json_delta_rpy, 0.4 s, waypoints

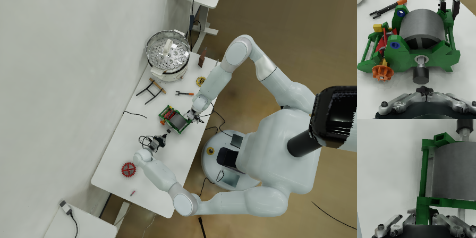R 423 -83 45, 8 24 -97, 95 -30 1, 21. L 542 67 53, -17 -66 -73, -94 33 -8, 0. Camera 390 213 1336, 9 -21 -97, -93 -37 0

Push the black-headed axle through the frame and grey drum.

{"right": {"position": {"x": -0.4, "y": 0.3, "z": 0.1}, "grip": 0.00}, "left": {"position": {"x": -0.9, "y": -18.1, "z": 1.1}, "rotation": {"roll": -1.5, "pitch": 1.0, "yaw": -2.6}}}
